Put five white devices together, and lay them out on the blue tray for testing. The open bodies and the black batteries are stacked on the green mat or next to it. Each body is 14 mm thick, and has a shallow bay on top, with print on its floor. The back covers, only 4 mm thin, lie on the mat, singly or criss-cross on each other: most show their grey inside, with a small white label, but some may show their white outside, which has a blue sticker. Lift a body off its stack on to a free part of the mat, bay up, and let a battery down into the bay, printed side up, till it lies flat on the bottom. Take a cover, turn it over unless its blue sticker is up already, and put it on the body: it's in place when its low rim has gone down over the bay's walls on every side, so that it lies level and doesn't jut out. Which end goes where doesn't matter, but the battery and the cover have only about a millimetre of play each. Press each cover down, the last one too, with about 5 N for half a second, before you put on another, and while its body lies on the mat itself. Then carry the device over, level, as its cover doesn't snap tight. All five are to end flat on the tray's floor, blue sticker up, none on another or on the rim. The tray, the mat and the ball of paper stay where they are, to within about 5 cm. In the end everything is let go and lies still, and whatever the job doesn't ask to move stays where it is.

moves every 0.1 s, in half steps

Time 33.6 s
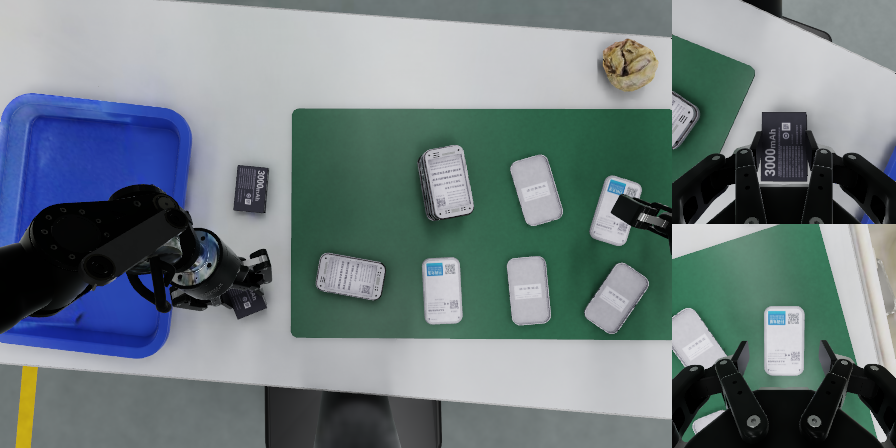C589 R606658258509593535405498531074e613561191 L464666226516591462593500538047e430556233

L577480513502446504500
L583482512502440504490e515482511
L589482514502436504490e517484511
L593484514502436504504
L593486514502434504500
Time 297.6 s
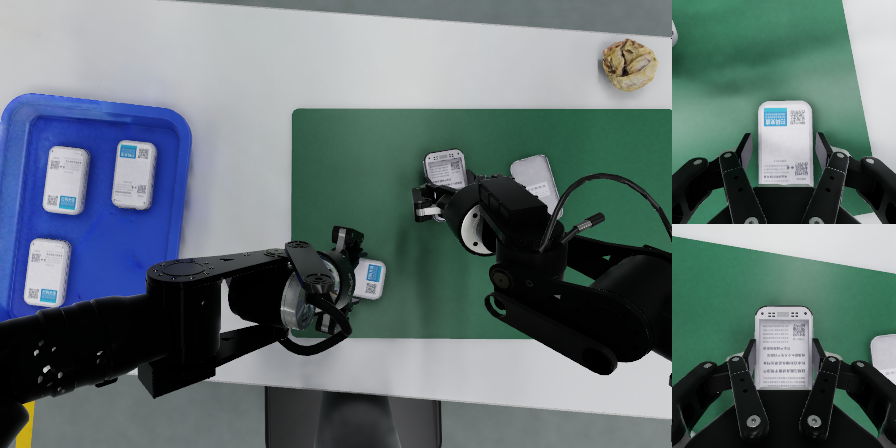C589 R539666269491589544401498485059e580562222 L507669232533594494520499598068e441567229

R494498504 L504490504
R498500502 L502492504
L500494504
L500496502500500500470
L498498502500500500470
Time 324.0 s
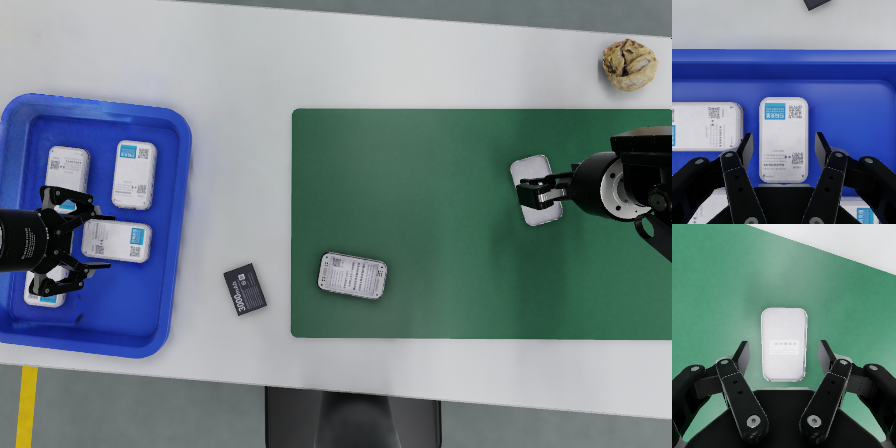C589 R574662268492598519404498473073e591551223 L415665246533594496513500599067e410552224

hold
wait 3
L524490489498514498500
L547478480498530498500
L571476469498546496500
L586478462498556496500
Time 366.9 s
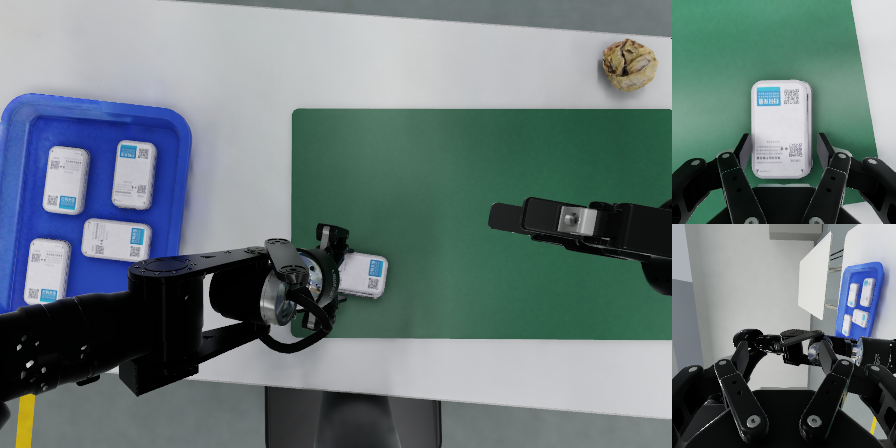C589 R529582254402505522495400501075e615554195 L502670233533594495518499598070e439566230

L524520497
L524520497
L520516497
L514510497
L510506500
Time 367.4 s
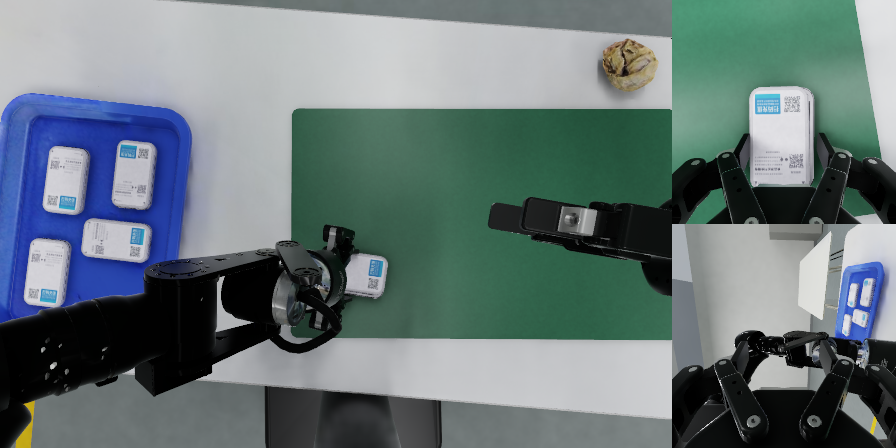C589 R528582254402505522495400501075e615554195 L504672233533594495518499598070e442568229

L506504500
L504502500
hold
L502500500498500500484
L500500500498500500484
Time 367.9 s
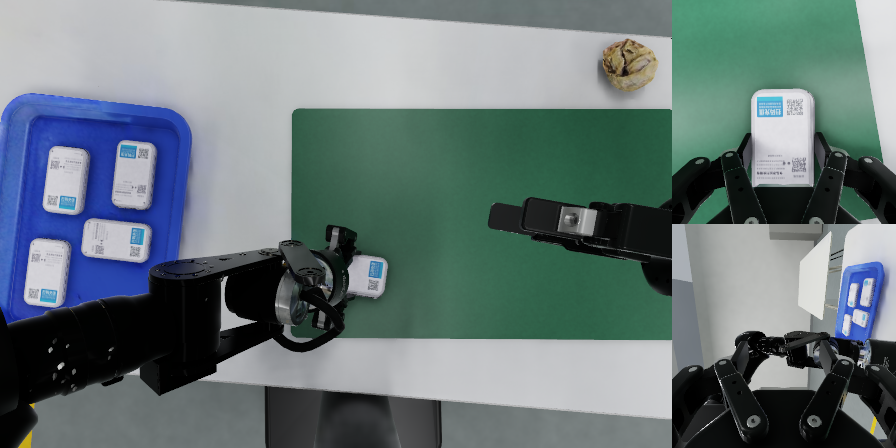C589 R528582254402505522495400501075e615554195 L505673233533594495518499598066e443568228

L500500500500500500488
L500500500500500500494
L500498500500500500495
L500498500500500500495
L498498500500500500514
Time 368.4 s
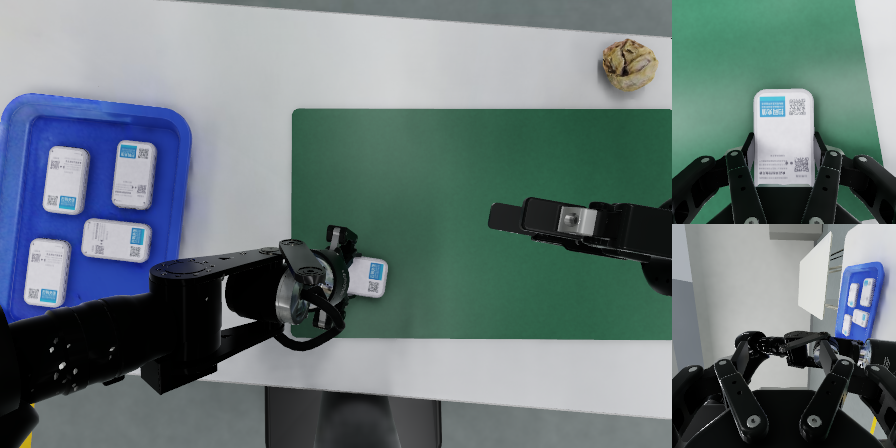C589 R528582254402505522495400501075e615554195 L505673233533594494518500598061e443568228

L498498500500500500507
hold
hold
hold
L498500504
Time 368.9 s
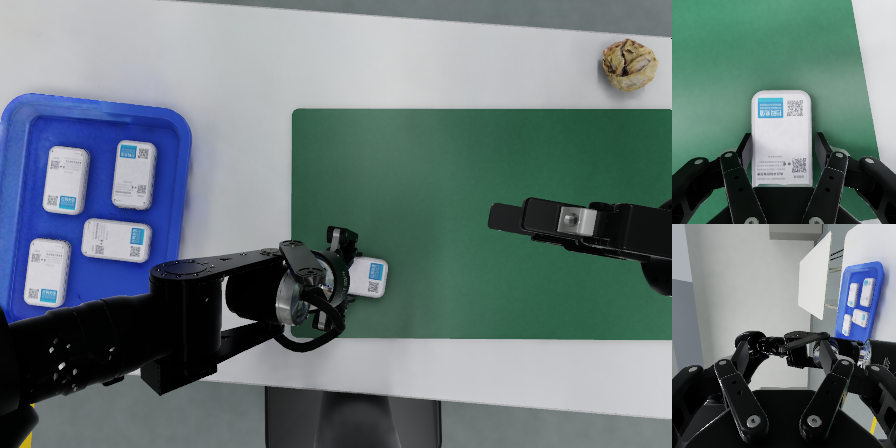C589 R528582253402505522495400501075e615554195 L505673232533594494518500598067e443568228

L498500504
L498498504
L498494504
L510476506e492496502
L520460505e492488506
L522462505
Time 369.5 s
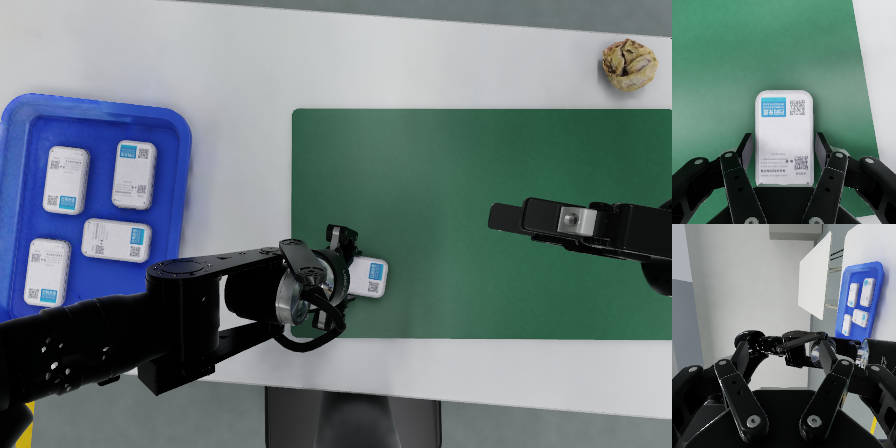C589 R528582253402505522495400501075e615554195 L505671233533594494518500598067e442568229

L518470503
L514480501500500500471
L510488502500500500471
L508492500500500500481
L506494500
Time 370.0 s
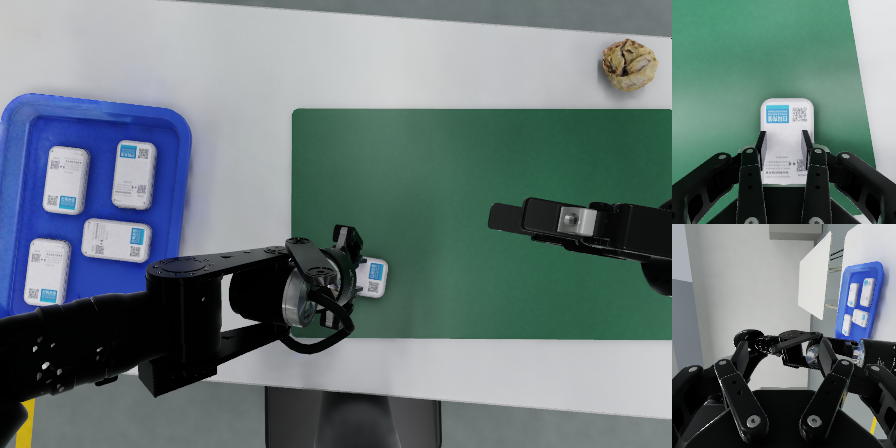C589 R528582253402505522495400501075e615554195 L507668233533594495518499598039e442566229

L504496500
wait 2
L498504496
L494510494
L492512490
L492514490
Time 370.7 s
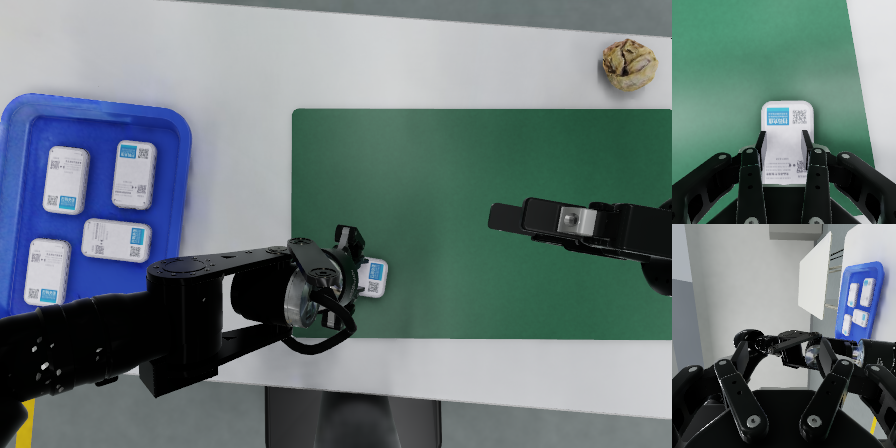C589 R528582253402505522495400501075e615554195 L508667233533594495518499598039e442566229

L492512490
L492510492
L492508494
L494508496
L494506496
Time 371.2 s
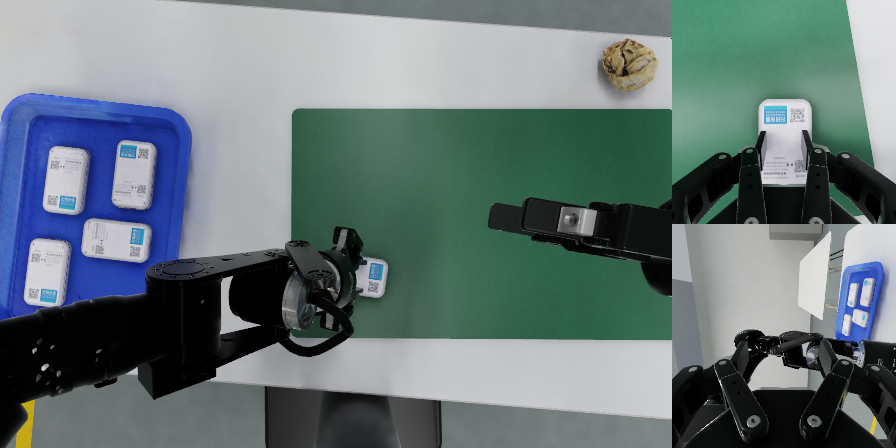C589 R528582253402505522495400501075e615554195 L507668233533594495518499598039e441567229

L496506496
L496504498
L496504498
L496504498
L496504498
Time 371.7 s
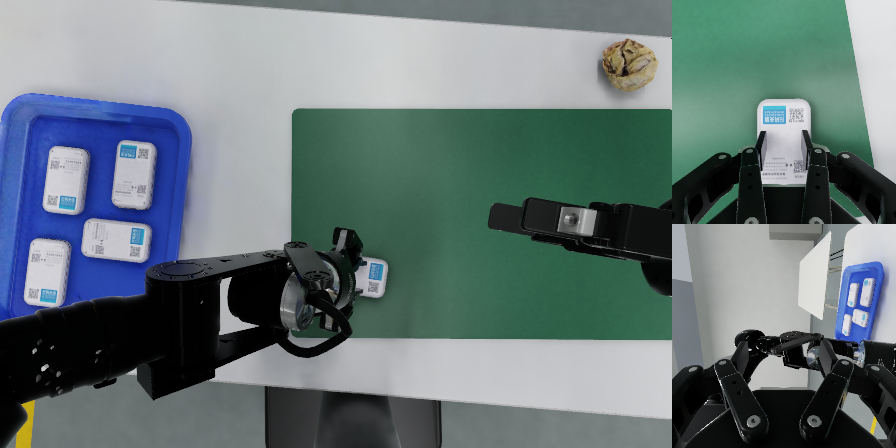C589 R528582253402505522495400501075e615554195 L507668232534594495518499598039e441567229

L496504498
L496502498
L496502498
L496502498
L496502498
L496502498
L496502498
L496502498
L496502498
L496502498
L496502498
L498500502
L500496504
L500496504500500502538
L500496504500500502538
L502496502500500500528
L506494504500500500509
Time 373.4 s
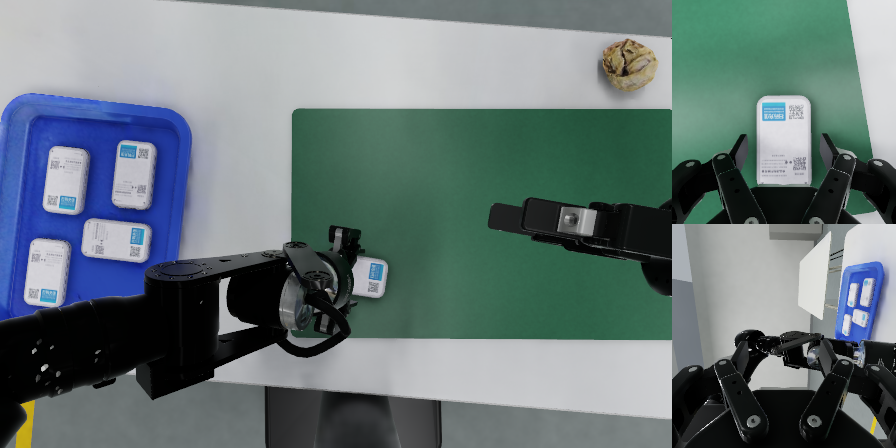C589 R528582253402505522495400501075e615554195 L506669232533594495518499598076e441567229

L506494504
L506494504
L506494504
L508496502
L498508498
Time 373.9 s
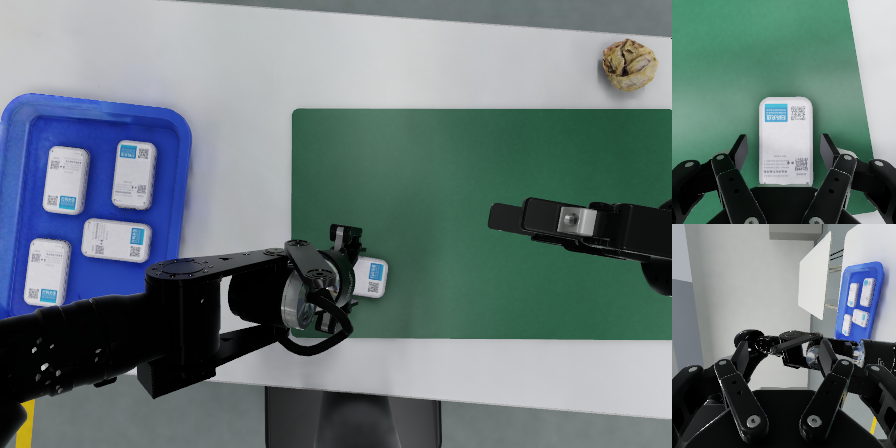C589 R528582253402505522495400501075e615554195 L507668233533594495518499598077e442567229

L488520495
L488528497
L488536497
L490532494
L492524494
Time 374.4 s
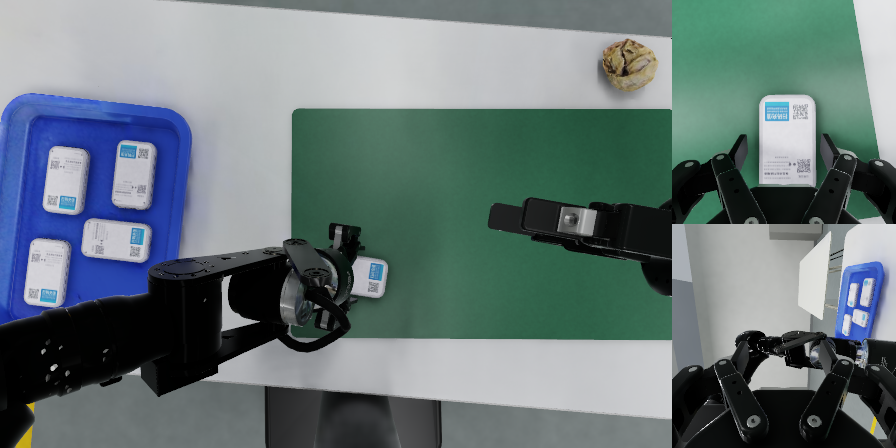C589 R528582253402505522495400501075e615554195 L506671233533594495518499598077e442568228

L494518494
L494514494
L494510494
L494510494
L494508494
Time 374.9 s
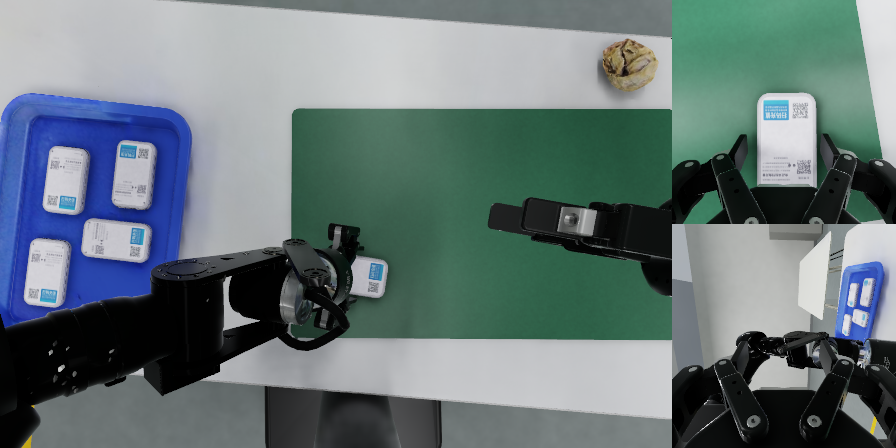C589 R528582253402505522495400501075e615554195 L506672233533594495518499598077e443569228

L496506496
L496502498498500500473
L498500498500500500473
L500498500500500500482
L500498500500500500491
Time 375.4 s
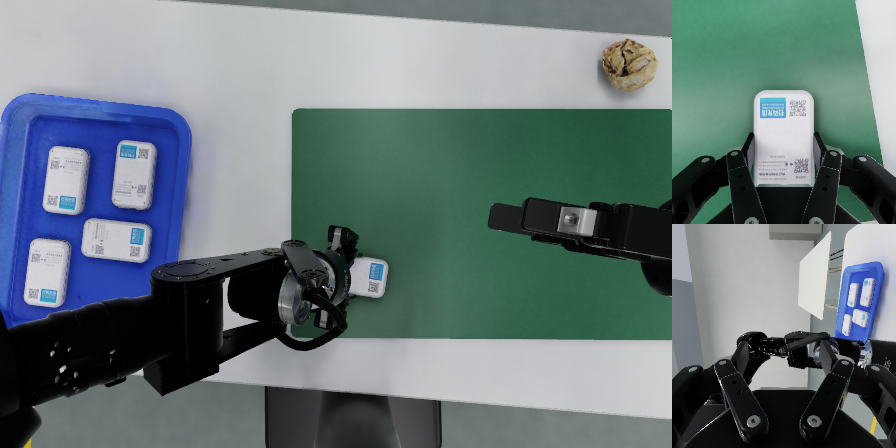C589 R528582253402505522495400501075e615554195 L506673232533594494518500598060e442569228

L500498500500500500491
L500498500500500500491
L500496502
L500492504
L500486504
L500480506
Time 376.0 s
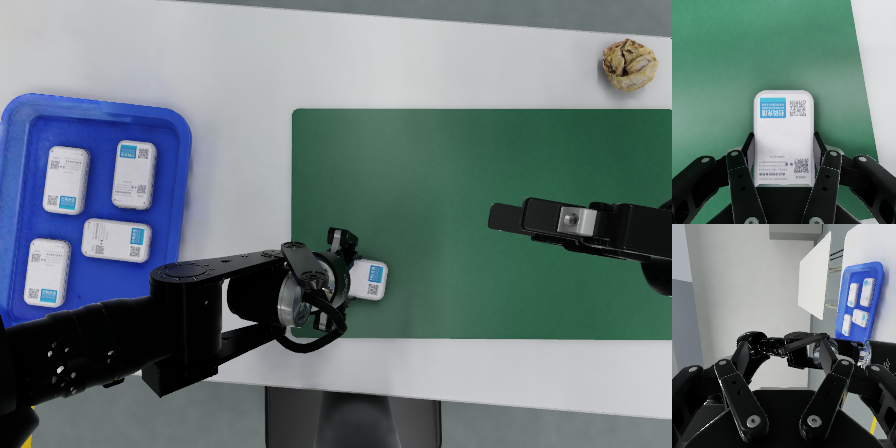C589 R528582253402505522495400501075e615554195 L505672232533594494518500598060e442569228

L472472505
L446468502
L442470501
L424470499
L410468498
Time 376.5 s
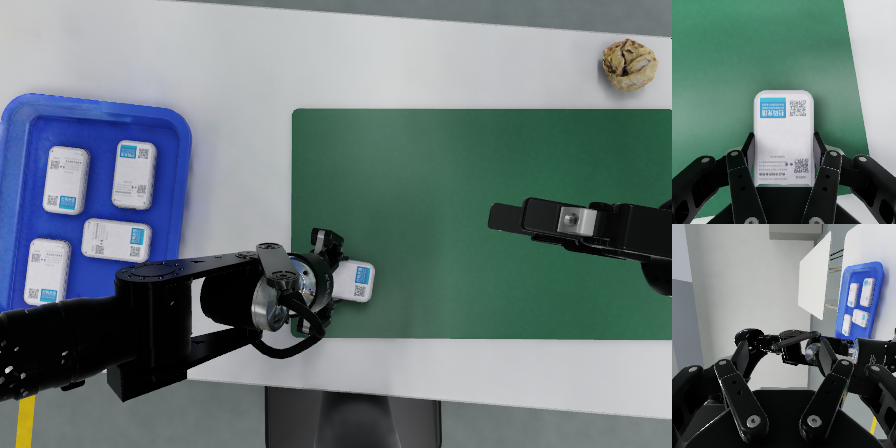C589 R528582253402505522495400501075e615554195 L499669231533594494518500598060e435565229

L418474498502498500490
L408472498e416464492
L402470496
L414474498
L406472496
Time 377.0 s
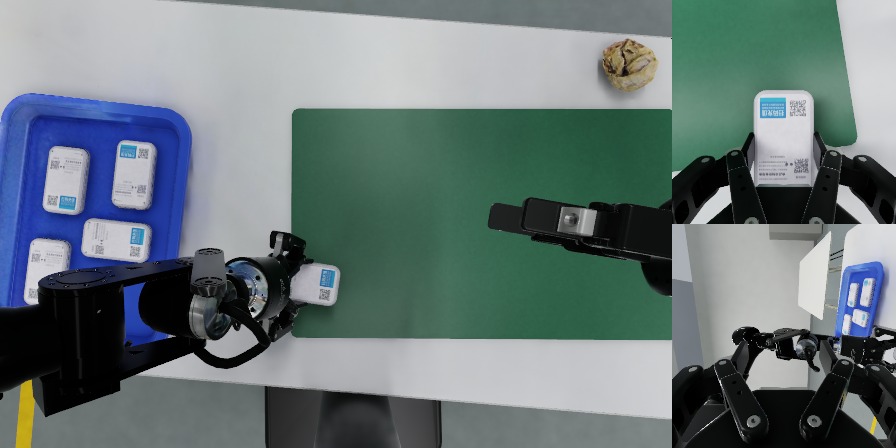C589 R528582253402505522495400501075e615554195 L486665231533594495517500599060e424560228

L400472497500498498490
L412476496
L404474494
L398474493
L412478494
